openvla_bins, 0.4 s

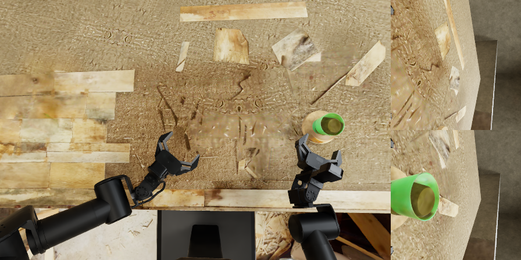R 429 32 765, 48 -81 34, 87 48 -8, 107. L -24 36 746, 63 -71 32, 76 64 -9, 107. Camera 875, -5 -8 -100

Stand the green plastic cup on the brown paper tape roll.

115 149 103 120 123 130 254 128 128 128 128 128 128 254
